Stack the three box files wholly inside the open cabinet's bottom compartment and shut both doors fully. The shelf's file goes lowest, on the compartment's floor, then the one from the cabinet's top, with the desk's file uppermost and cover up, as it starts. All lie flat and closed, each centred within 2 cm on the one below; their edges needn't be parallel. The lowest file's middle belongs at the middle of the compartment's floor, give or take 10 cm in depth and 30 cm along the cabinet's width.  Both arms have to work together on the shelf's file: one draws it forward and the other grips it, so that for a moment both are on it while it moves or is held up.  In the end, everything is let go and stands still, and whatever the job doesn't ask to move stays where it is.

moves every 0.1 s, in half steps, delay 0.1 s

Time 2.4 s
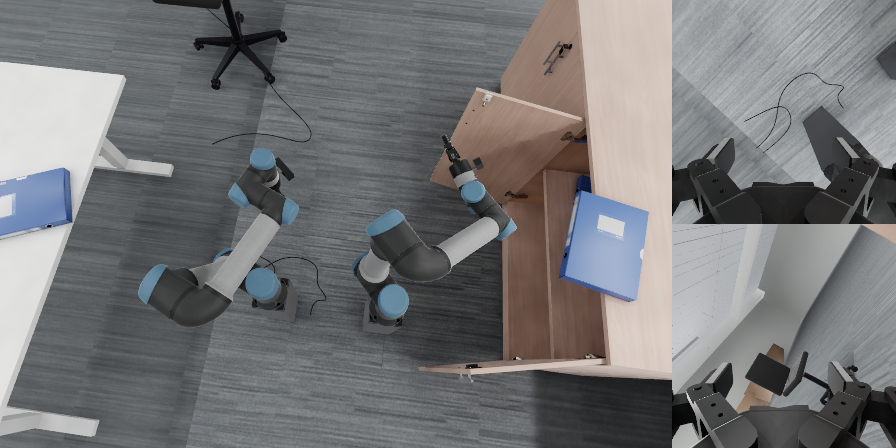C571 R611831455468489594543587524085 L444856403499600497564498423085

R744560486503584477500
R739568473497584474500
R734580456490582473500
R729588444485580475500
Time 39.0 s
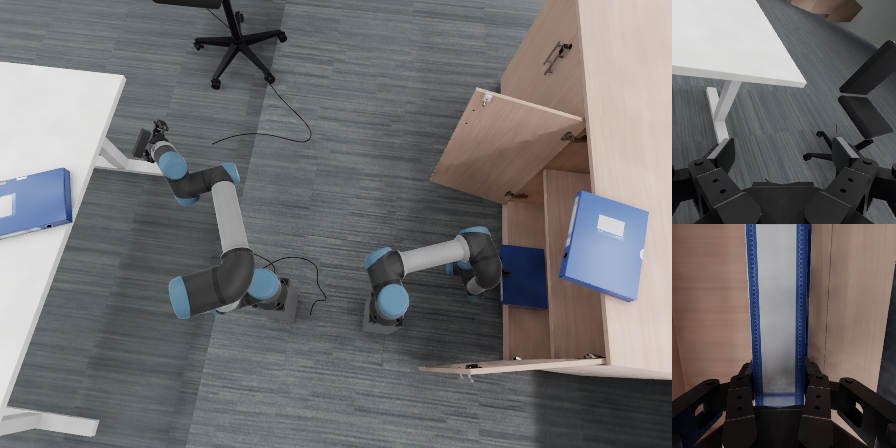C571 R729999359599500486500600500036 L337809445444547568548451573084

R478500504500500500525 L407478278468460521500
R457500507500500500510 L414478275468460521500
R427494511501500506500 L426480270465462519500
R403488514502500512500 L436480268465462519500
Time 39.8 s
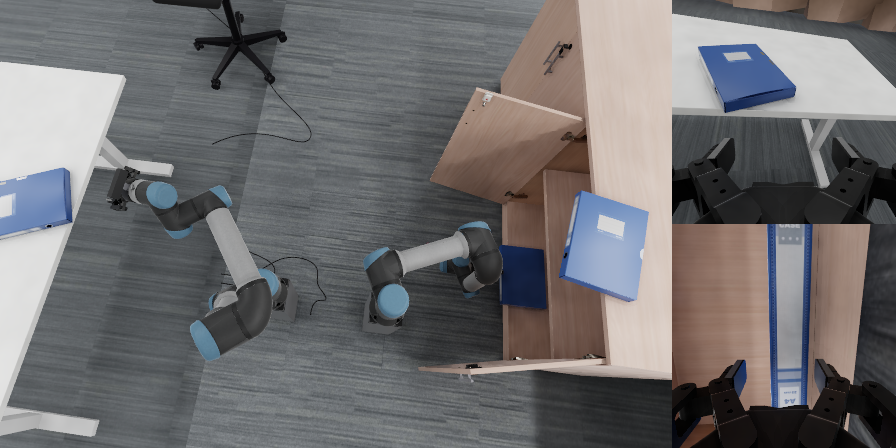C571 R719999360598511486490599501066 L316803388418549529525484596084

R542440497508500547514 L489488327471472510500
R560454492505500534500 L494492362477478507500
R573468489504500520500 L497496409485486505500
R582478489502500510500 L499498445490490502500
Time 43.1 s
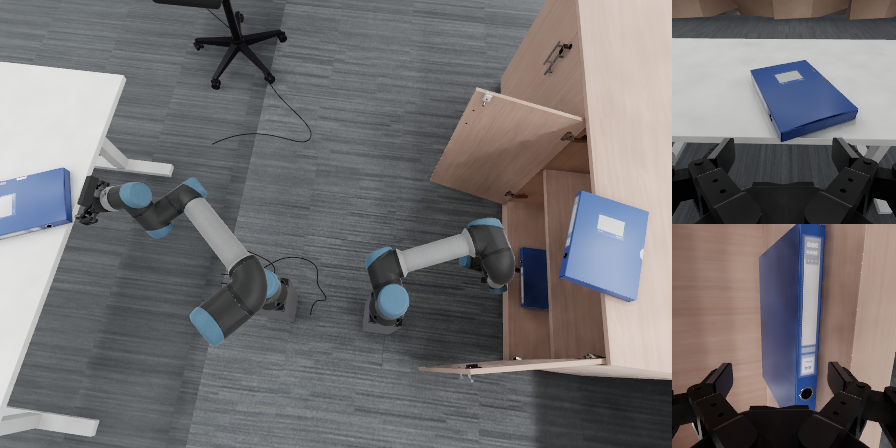C571 R728998359593535487465594504085 L291802377413549510511500599084

R353312508487504497500 L282576582500506500500
R382290500485504495500 L283592565500506502500
R403278494483504495500 L284604553500506502500
R422268490480504494500 L289616538501506504500
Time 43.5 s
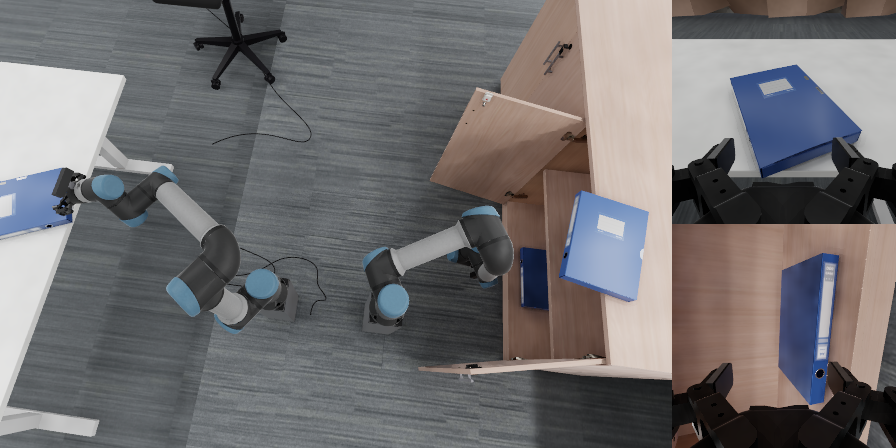C571 R710978360593533484466594499085 L265811387414549512514500599084

R432264486480506494500 L293626525501506504500
R439262484480506494500 L313626514501504504500
R441260484480506494500 L330624509
R441260484479506496500 L358610507
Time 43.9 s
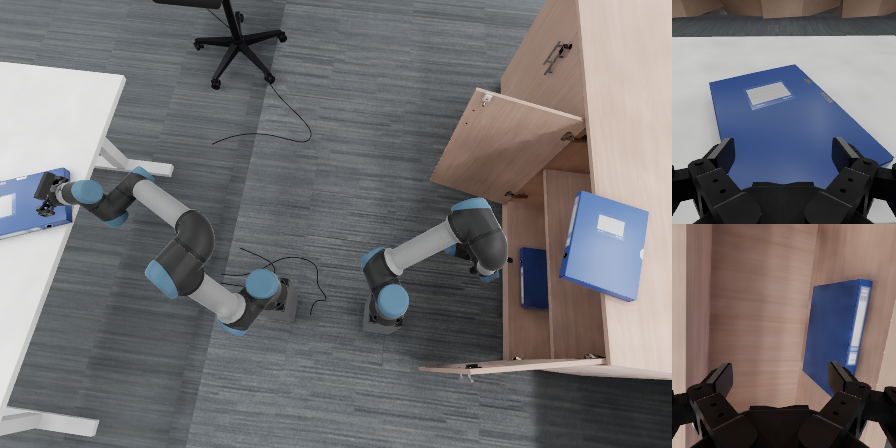C571 R702950358593530479468594492085 L241826391413548514516500599084

R441260484479506496500 L379598509
R441260484479506496500 L414576508
R441260484479506496500 L444558505
R441260484479506496500 L466542505
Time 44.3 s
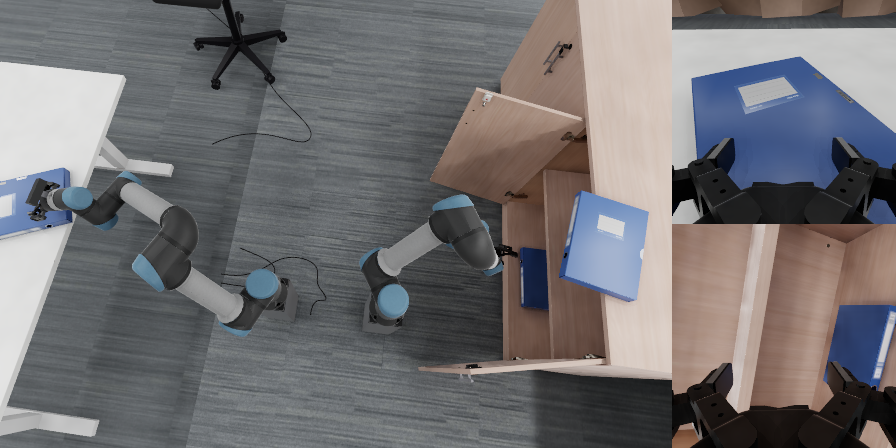C571 R696922356593526474469594485085 L226838392413548515516500599084

R441262482479504496500 L482530504
R441262482481504496500 L490520502
R441262482480504494500 L494510501
R441262482478506494500 L496504501
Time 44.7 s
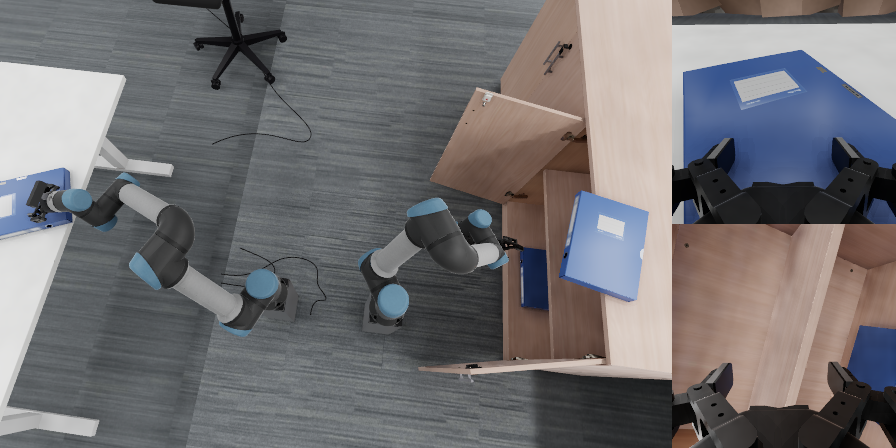C571 R689894354593523470470593477085 L223842392413547515516500599084

R443260483478506494500
R450258486475504497500
R455256489473504499500
R471254496468500503500
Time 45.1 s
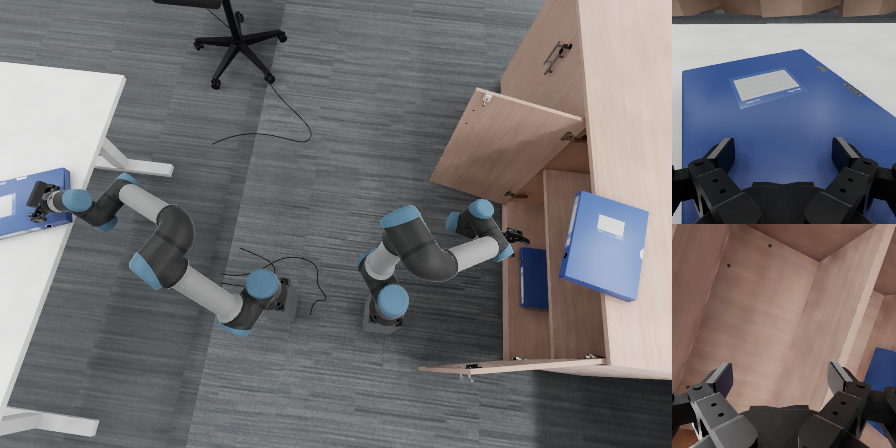C571 R683867352592518466471590469085 L223843392413547515516500599084

R482252500462500506500
R502254510453496512500
R520256516444494516500
R531272522442492518500
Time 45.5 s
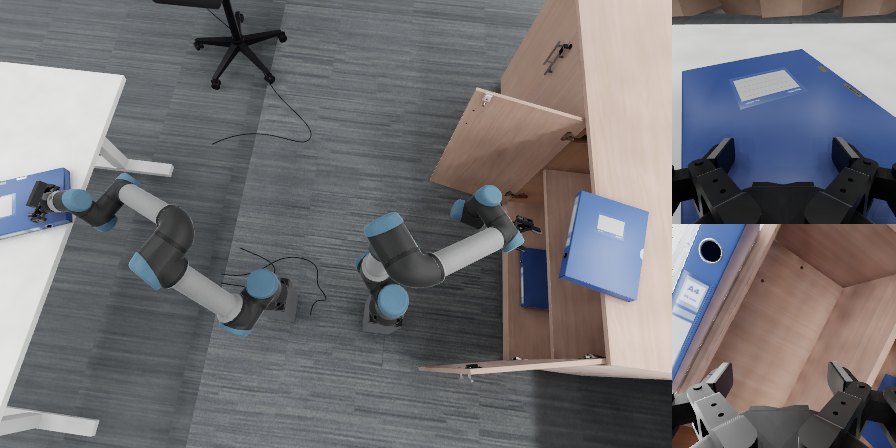C571 R682838353592516464468584455085 L223843393413547515516500599084

R538286525441492520500
R535326521450492516500
R528362519460494514500
R519410512473496510500
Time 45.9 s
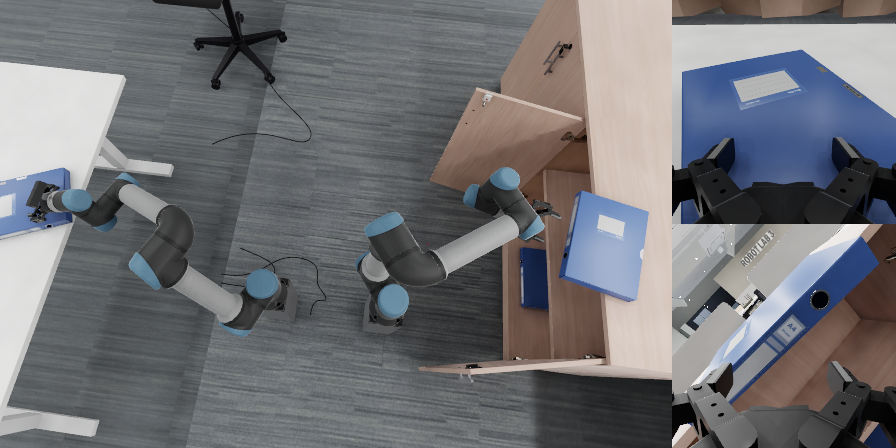C571 R686813355592514464464568436085 L223843393413547515516500599084

R510444508485498505500
R505470505492500502500
R501484504
R498492502
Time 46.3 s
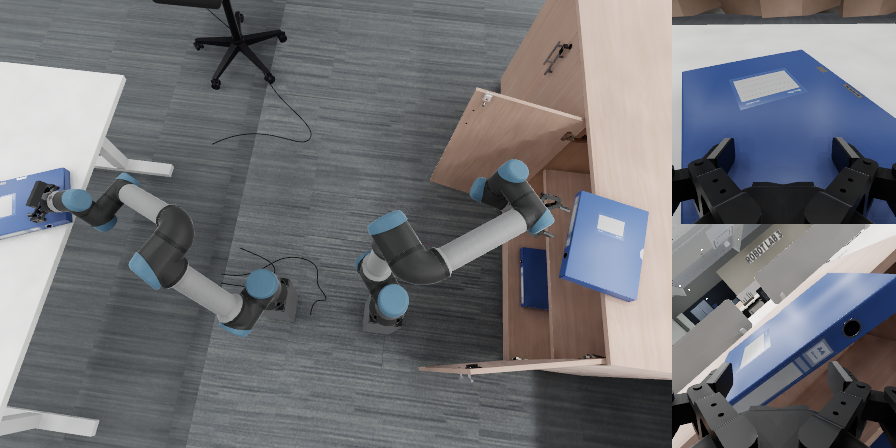C571 R688805356592514463463561430085 L223843393413547515516500599084

R498494502
R498496500
hold
hold
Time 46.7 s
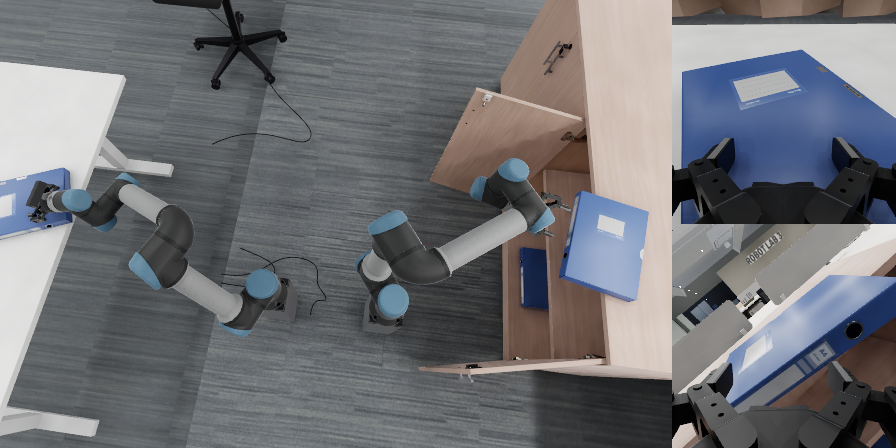C571 R688804357592514463463561430085 L223843393413547515516500599084

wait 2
R502504500509500496500 L502504500
R502506500516500490500 L502508500
R505514497533502481500 L502508500
R509518496548502474500 L500506500
R511524494559504467500 L500506500
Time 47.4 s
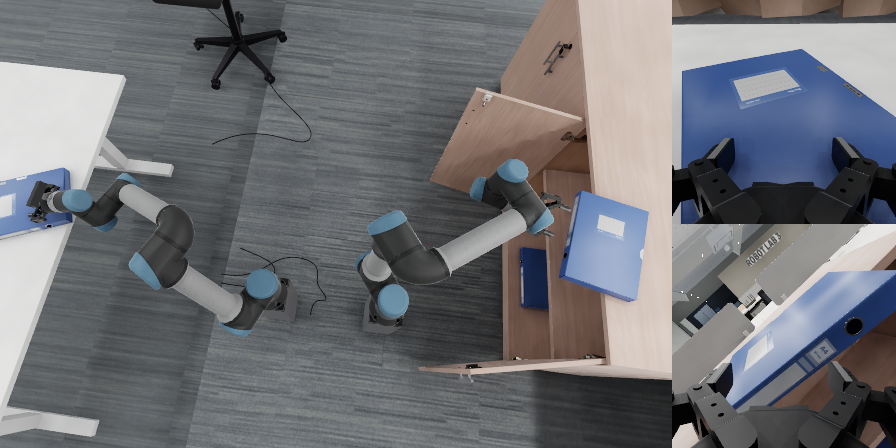C571 R689804357592513464464564432085 L223843392413547515516500599084

R513526493566504462500 L500506500
R514528491570506461500 L500506500
R514528491571506459500 L500506500
R514530491573506458500 L500506500
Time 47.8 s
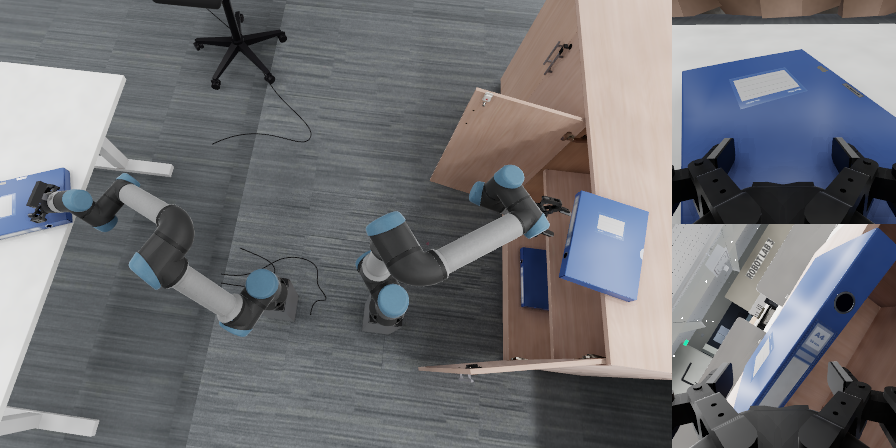C571 R690807356593508465475585454085 L223843392413547515516499599084

R514530491573506458500 L500506500
R520528488570506461500 L500504500
R528526486566504462500 L500504500
R541520479547504472480 L500504500
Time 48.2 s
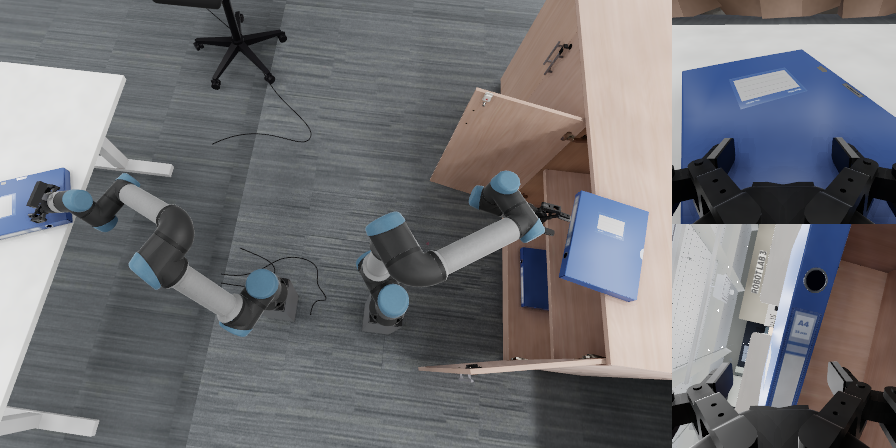C571 R692810356593504464488597479085 L223843392413547515516499599084

R554516476533502481480 L500504500
R566512472518502490480 L500504500
R572510471509500496490 L500504500
R570506471504500499489 L500504500
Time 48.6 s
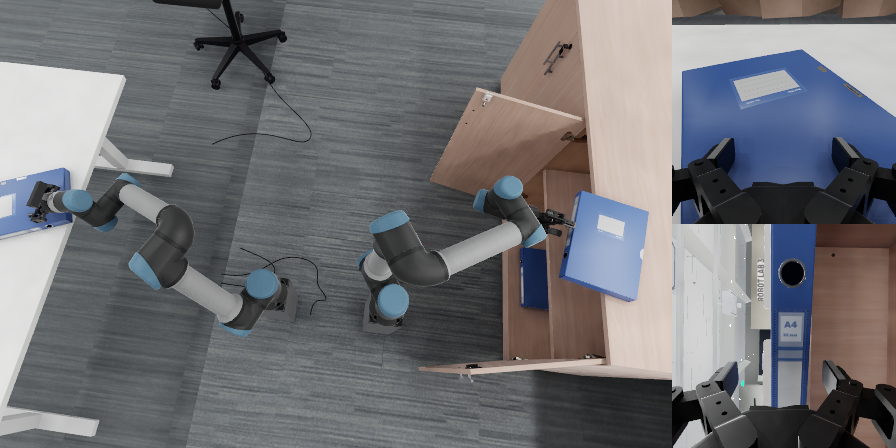C571 R698812353593500463499600499070 L223843392413547515516499599084

R566504472 L500504500
R549502480 L500504500
R534502485 L500504500
R519502492500500500460 L500504500
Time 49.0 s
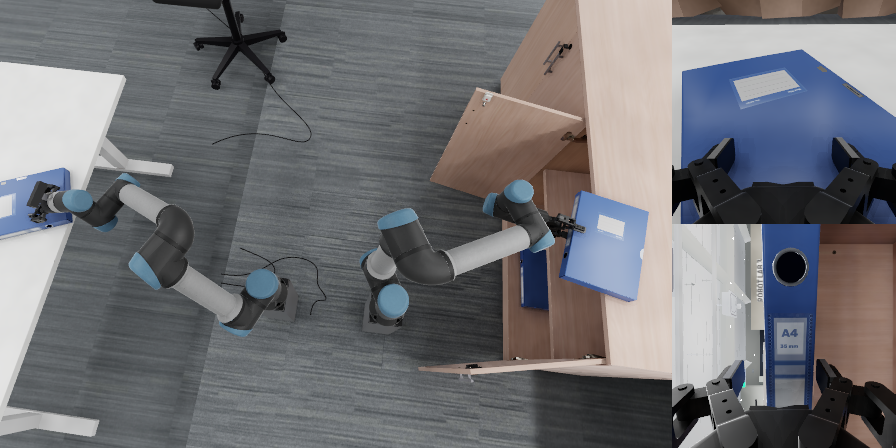C571 R705813350593500463500600500064 L223843392413547515516499599084

R511502496500500500460 L500504500
R505502497500500500460 L500504500
R504502499 L500504500
R504502499500500500460 L500504500
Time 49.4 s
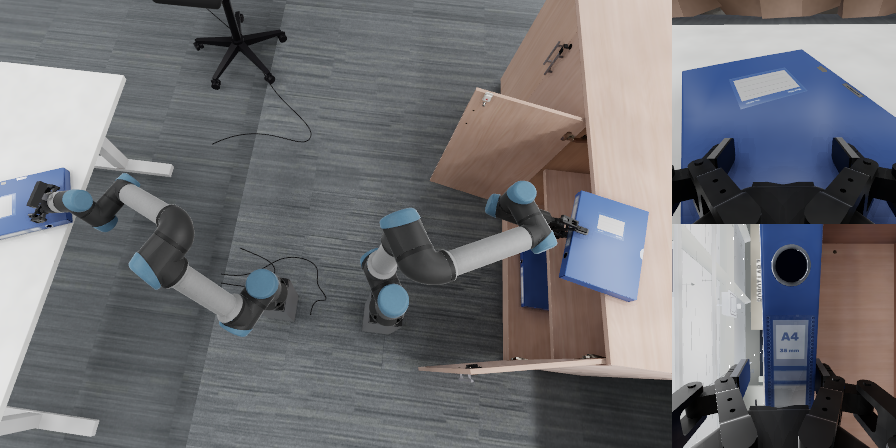C571 R707813349593500463500600500047 L223843392413547515516499599084

R502500500500500500460 L500504500
R502500500502500500464 L500504500
R500498500502500500464 L500504500
R500500500500500500464 L500504500
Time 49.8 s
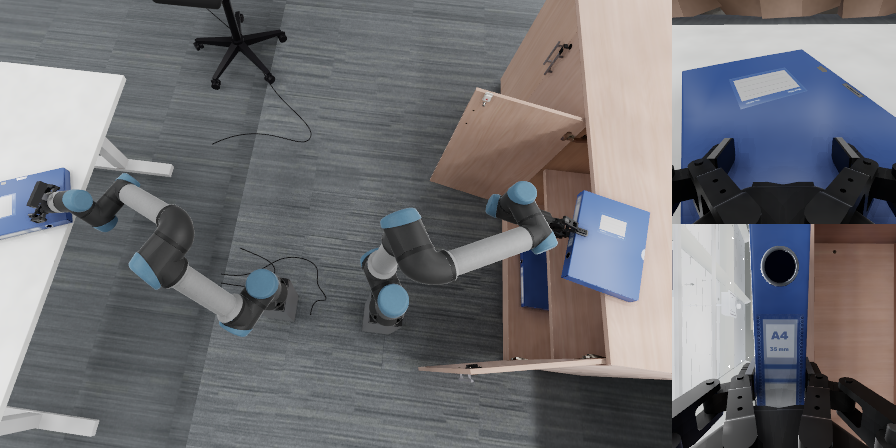C571 R707813349593500463500600500035 L223843392413547515516499599084

L500504500
L500504500
L500504500
L500504500
L500504500
L500504500
L500504500
L500504500
R492482502 L500504500
R484466501 L500504500
R442458508502488500490 L500504500
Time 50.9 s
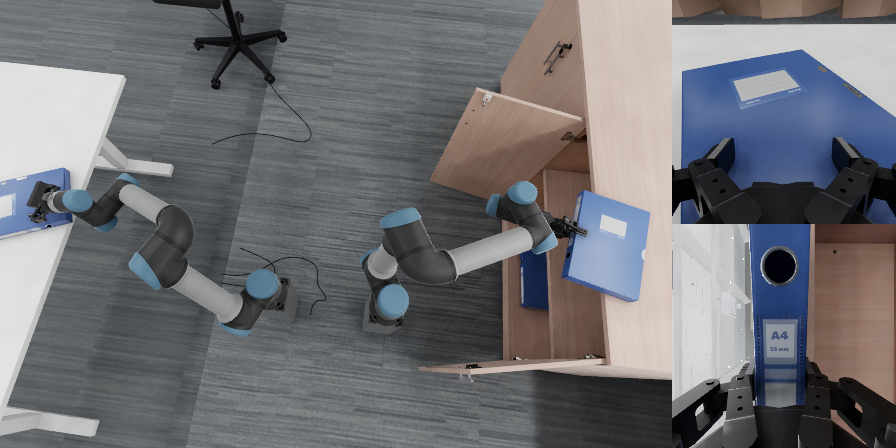C571 R707813349593500463499600500035 L223843392413547515516499599084

R403452514502478500490 L500504500
R368458521502466498490 L500504500
R342468527502458500490 L500504500
R356478524500460500490 L500504500
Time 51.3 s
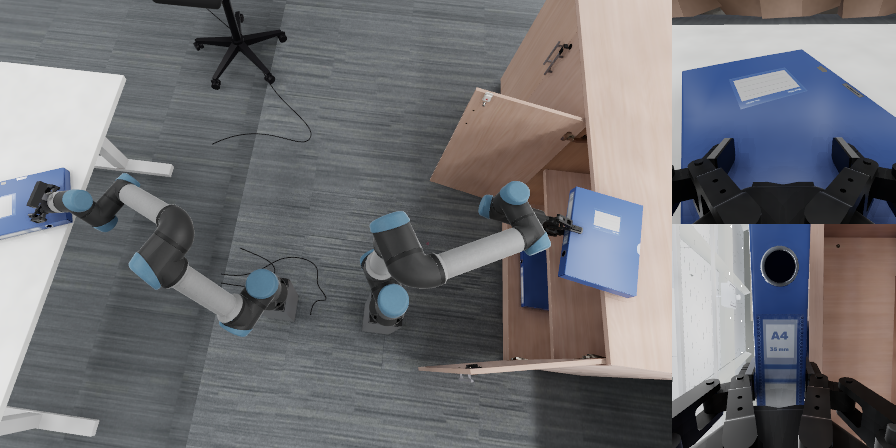C571 R698808350595500470500600500035 L223843392413547515516499599084

R375486520500466500490 L500504500
R413492514500476500490 L500504500
R444496507500486500490 L500504500
R470498504500492500490 L500504500
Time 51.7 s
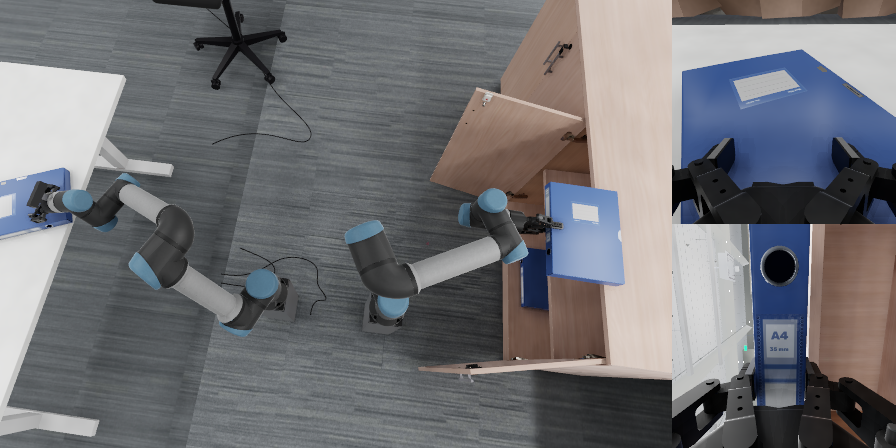C571 R683806353599500484500600500035 L223843392413547515516499599084

R484498501 L500504500
R492498500 L500504500
R496498499 L500504500
L500504500
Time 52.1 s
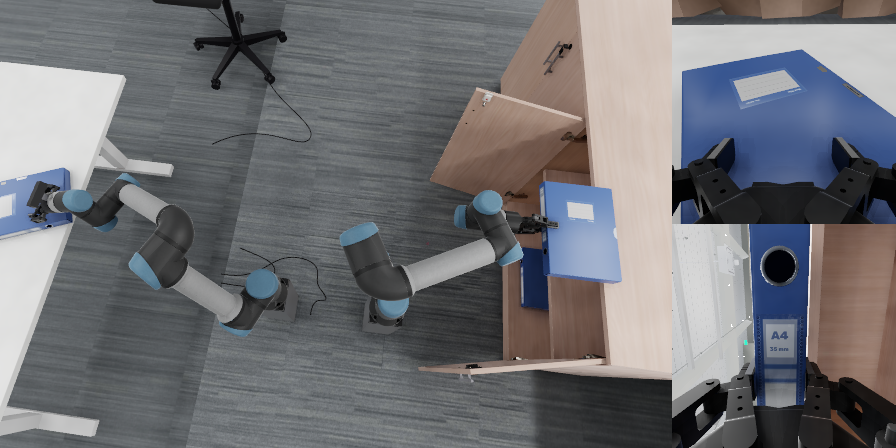C571 R680805354599500487500600500035 L223843392413547515516499599084

L500504500
L500504500
L500504500
L500504500
L500504500
L500504500
R480502504500498500490 L512504500
R460504506500494500490 L524504497
R419522515500486500490 L540504496
R386540520500480500490 L554504495
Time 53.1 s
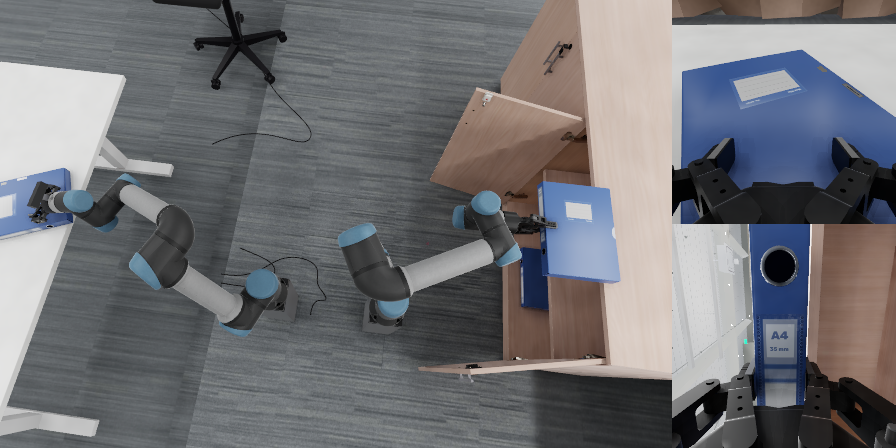C571 R678805354599500488500600500035 L224843392413547515516499599084

R388590523500480500490 L564504495
R403636524500484500490 L570504494
R439676523502490500490 L573504495
R472702520 L574504495
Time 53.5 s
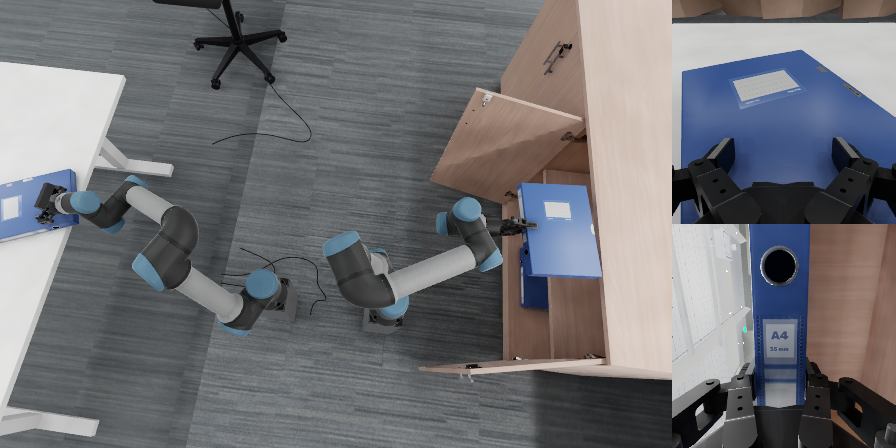C571 R666814356600501495499600500035 L230843391413547514516499599084

R495716517502500498490 L574504495
R509724514 L575504497
R515728513 L571504498
R517730513500504500490 L567504496
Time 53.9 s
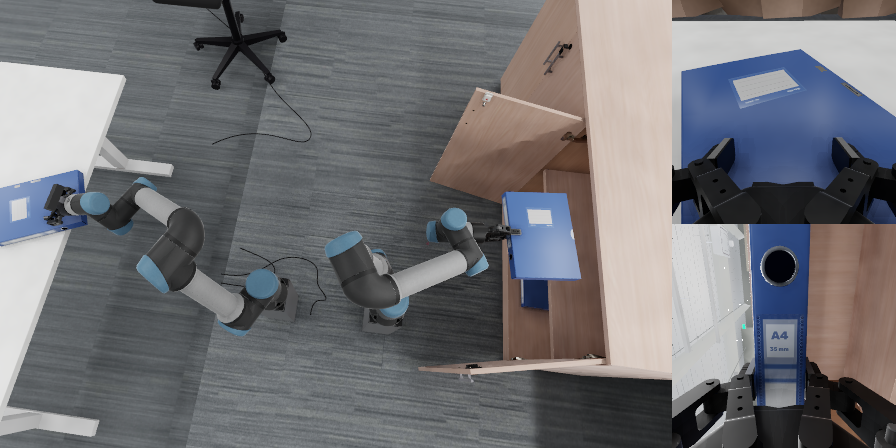C571 R665839358600500496500600500035 L239843390413547514516499599084

R517732513 L551504500
R517732513500504500490 L535504501
R517732513500504500490 L523486503
R500500500500500500490 L500500500500500500500
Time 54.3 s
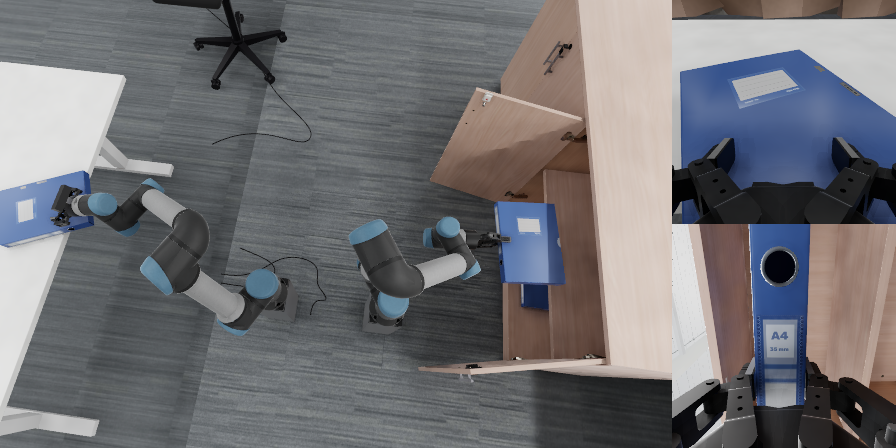C571 R667867360600500495500600500035 L244843389413546514516499599084

R500500500
R495456497
R495458497
R498474498
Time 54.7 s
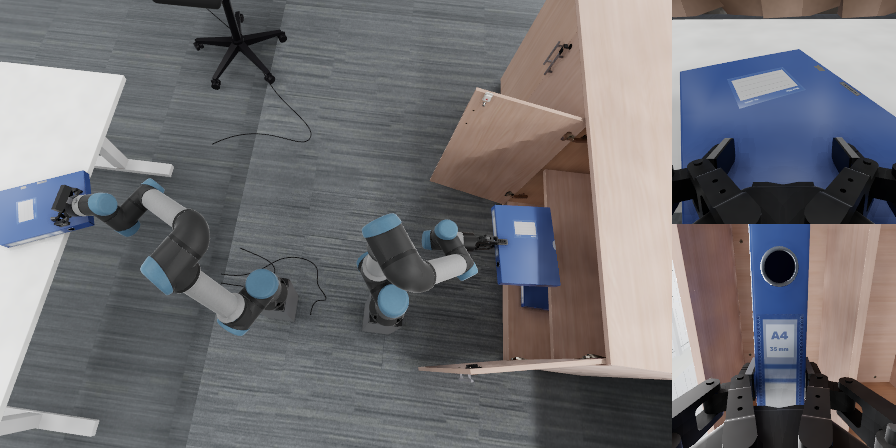C571 R668874360600500494500600500035 L244843389413547514516499599084

R500484500
R500490502
R502494502
R502496502
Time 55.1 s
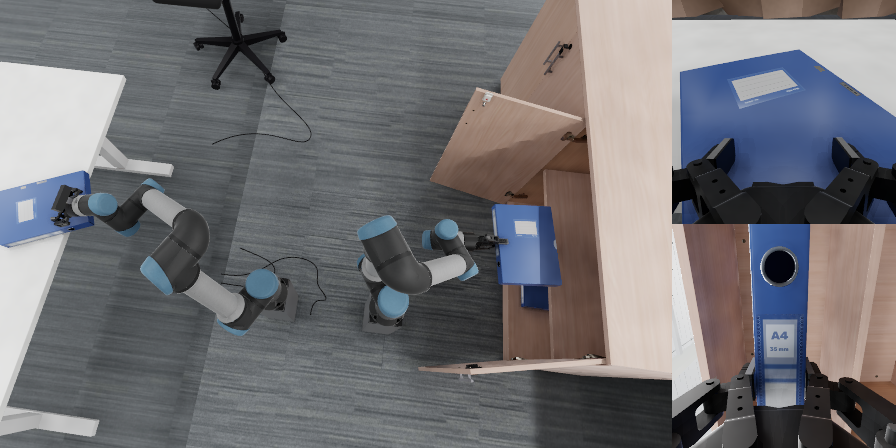C571 R667871360600500495500600500035 L244843389413546514516499599084

hold
hold
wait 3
R502524502 L500480500
R505548503 L500462502
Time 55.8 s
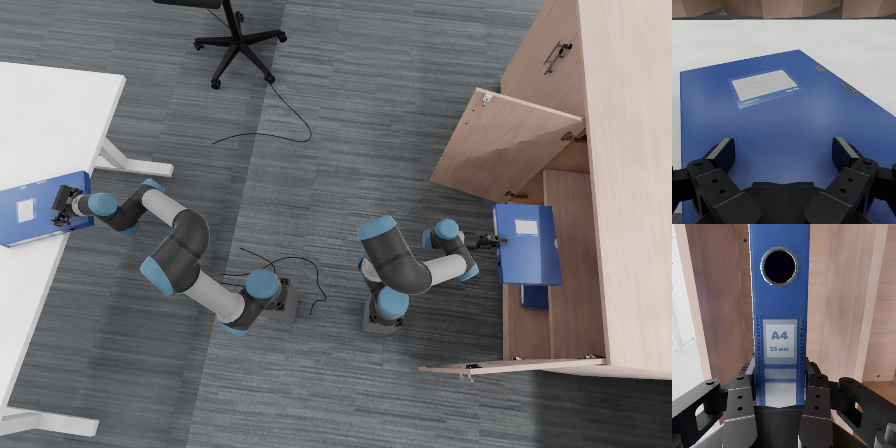C571 R668870360600500495500600500035 L244843389413546514516499599084

R507596505500504500490 L534454517500490500500
R509638506 L566448533500482500500
R514678507 L616454558502468502500
R514708509500506502490 L657462576502456502500
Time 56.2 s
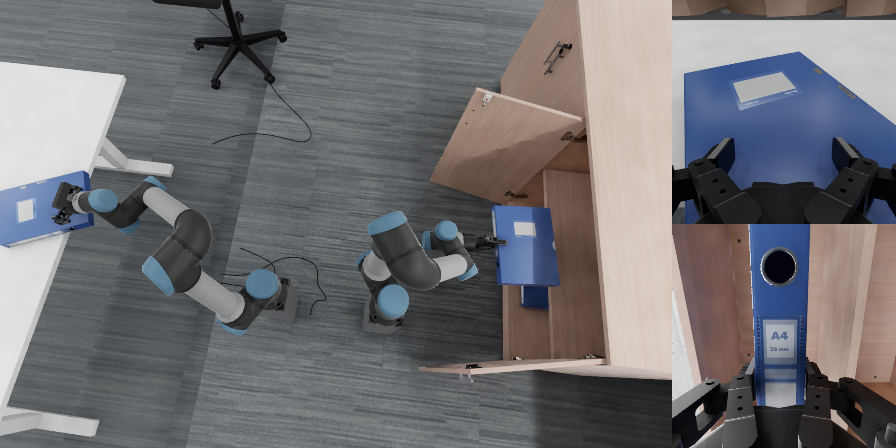C571 R669879361600499494501600501035 L247840390413547511513500599084

R514726509 L667474576522446506500
R514736509 L665480568542440514500
R514742509498506502490 L641484550562438522500
R514744509 L620488536575440527500
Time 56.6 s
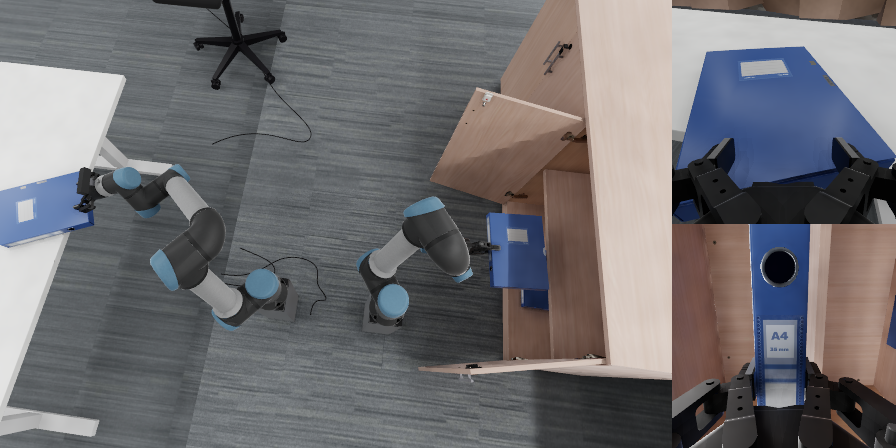C571 R672901362600500492500600501035 L263838398412547497495496600084

R514744509 L599490524580444530500
R517744511500506500490 L586492519580448530500
R517744511 L566492513566458525500
R517746511500506500490 L551492510553468522500
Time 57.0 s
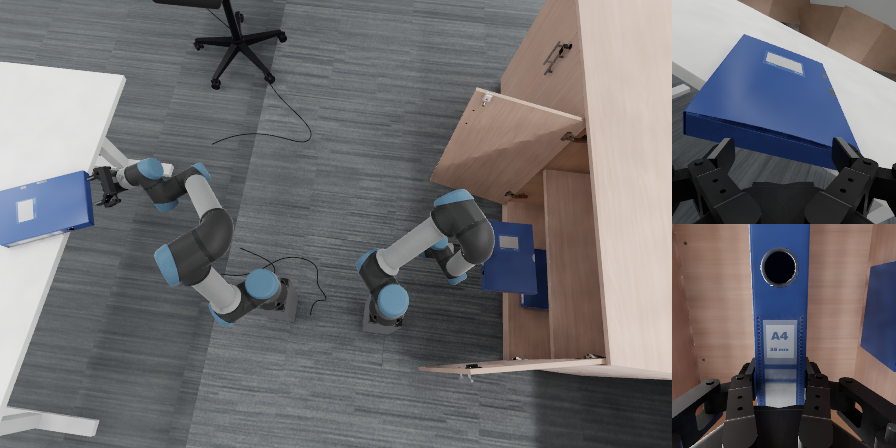C571 R675933364599500490500600500035 L278838402409539487471461587084

R517746511 L534492507536478515500
R514746509498506500490 L522490506522488510500
R514732509 L513490503513494505500
R512720508 L509490502507498503500
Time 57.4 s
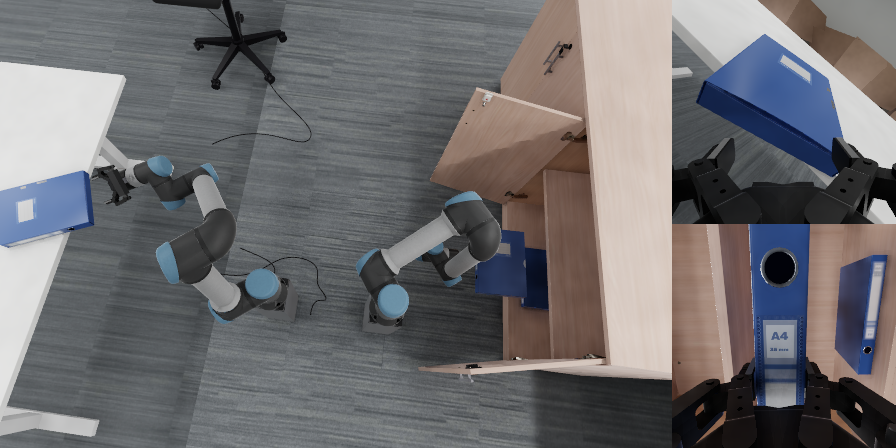C571 R678962365599500488500600500035 L282839403408535483465445576084

R509680506 L506488501
R505642505500504502490 L504488501
R503594504 L504490501
R500558502 L502492502
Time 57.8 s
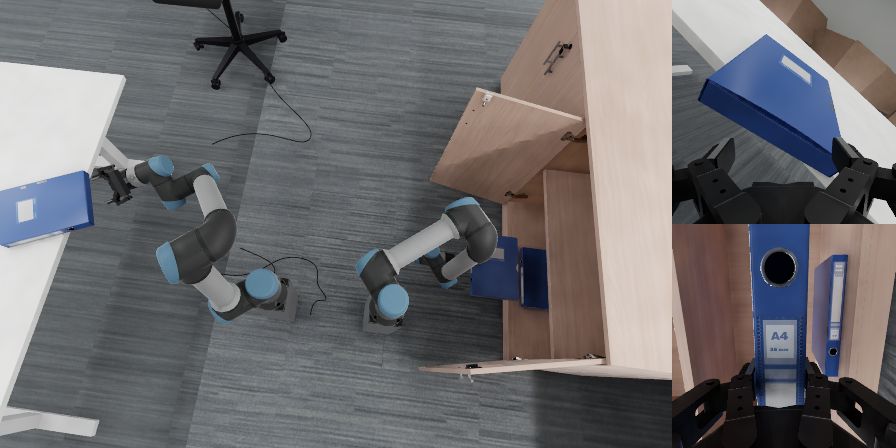C571 R679985366599500486500600500035 L283838403408535483465443574084

R498532500 L502496502
R496518499
R496510499
R496506499
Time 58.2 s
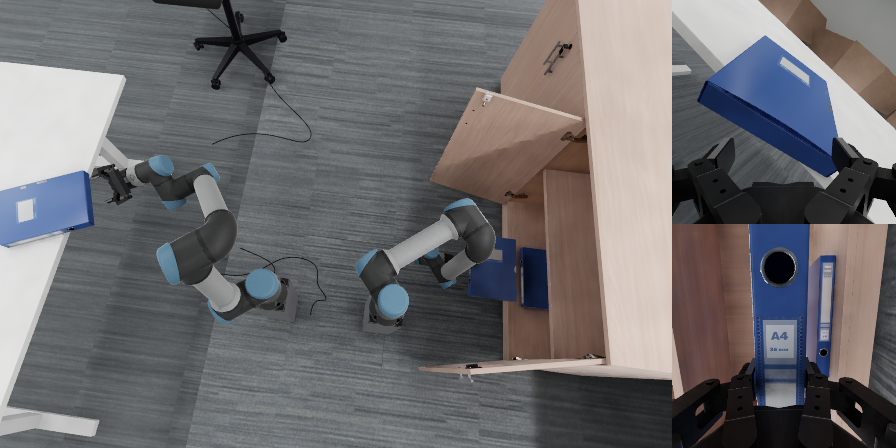C571 R680990366599500485500600500035 L283837403408535483465443574084

R496504499
R498500500
hold
hold
